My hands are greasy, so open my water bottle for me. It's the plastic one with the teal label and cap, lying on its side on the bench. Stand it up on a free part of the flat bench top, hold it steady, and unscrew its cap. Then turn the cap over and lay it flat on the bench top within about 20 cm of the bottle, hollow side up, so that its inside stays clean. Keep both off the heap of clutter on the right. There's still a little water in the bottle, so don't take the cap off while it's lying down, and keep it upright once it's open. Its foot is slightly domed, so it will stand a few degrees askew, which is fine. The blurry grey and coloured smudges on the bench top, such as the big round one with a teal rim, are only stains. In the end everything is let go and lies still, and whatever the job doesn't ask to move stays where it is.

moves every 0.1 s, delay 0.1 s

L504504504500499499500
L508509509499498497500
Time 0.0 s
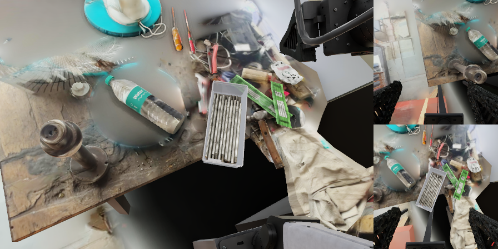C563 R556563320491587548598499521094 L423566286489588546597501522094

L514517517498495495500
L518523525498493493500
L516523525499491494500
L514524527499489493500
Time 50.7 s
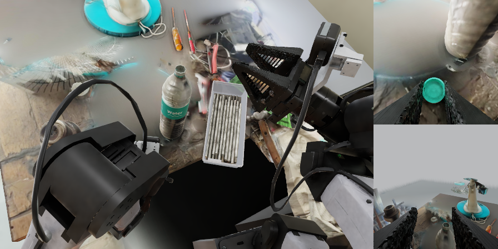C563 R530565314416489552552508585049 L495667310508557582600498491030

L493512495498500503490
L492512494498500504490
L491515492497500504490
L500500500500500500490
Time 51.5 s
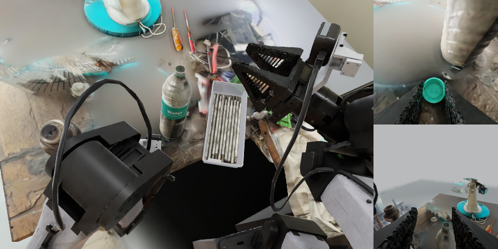C563 R530565314416489552552508585049 L497667313510553584600495492030

L495504493498500502490
L495504493498500502526
L494504494498500502526
L494504494498500502522
L494504494498500502500
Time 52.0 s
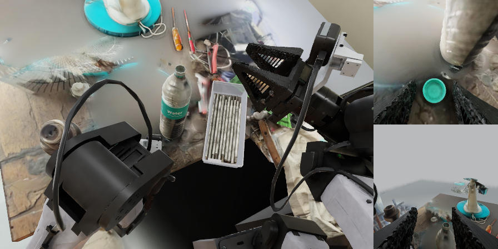C563 R529565314416489552552508585049 L498667313510553584599495491054

L494504494497500502500
L494504494497500502500
L494499492497500502500
L494494491497500502500
L493481488498500502500
L495466487
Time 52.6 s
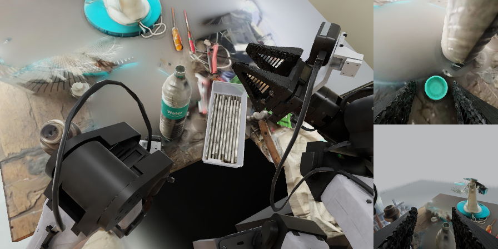C563 R529565314416489552552508585049 L497667312510554584600495491055

L497457487
L496457486
L492471486496498503500
L488486485494498504500
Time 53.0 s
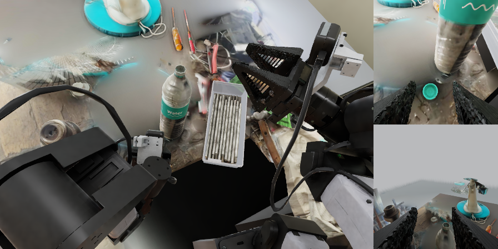C563 R529565314416489552552508585049 L499651310513549586599493489055

L487500486493497505500
L486507487493497505500
L489507489495498504500
L490504492496498503500
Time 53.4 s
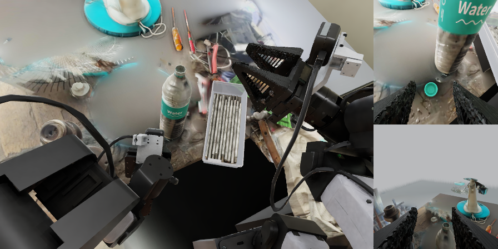C563 R529565314416489552552508585049 L498649309512552585599494489055

L491502493497498502500
L491502493497498502500
L491501493497498502500
L491501493497498502500
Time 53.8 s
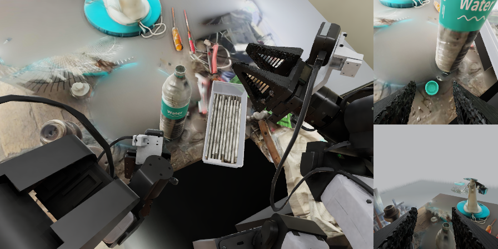C563 R529565314416489552552508585049 L498649308512553584599495490055

L492501494498498502500
L492500494498498501500
L492500494498498501500
L492500494498498501500
L492500494498498501500
L492500494498498501500
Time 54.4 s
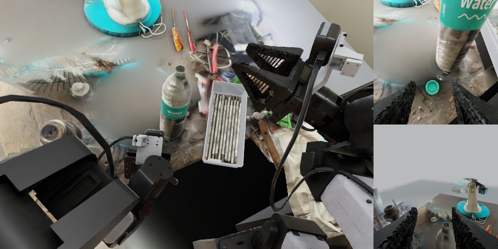C563 R529565314416489552552508585049 L498649308511553584599495490055

L493500495
L496500498
L497501499
L498501499
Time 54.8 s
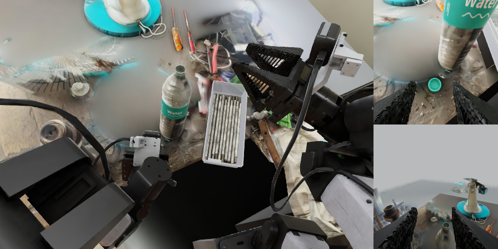C563 R529565314416489552552508585049 L496649307510554584599496491055

L498501499
L498501499
hold
hold
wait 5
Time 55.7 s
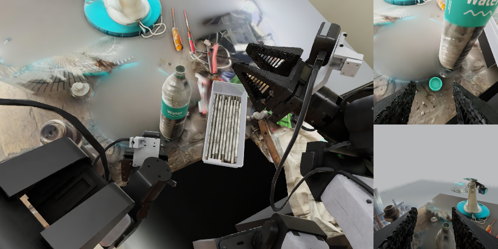C563 R529565314416489552552508585049 L496650306509554583600496491055

hold
hold
hold
hold
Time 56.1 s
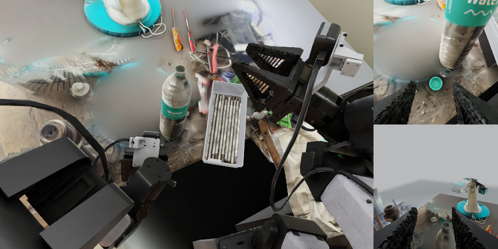C563 R529565314416489552552508585049 L496649306509555583600496491055

hold
hold
hold
hold
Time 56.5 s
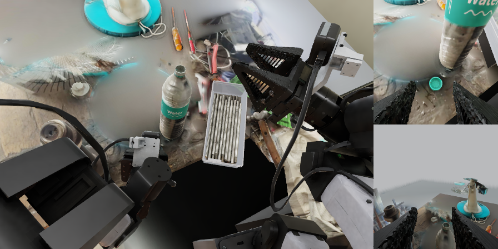C563 R529565314416489552552508585049 L496649306509554583600496491055

done
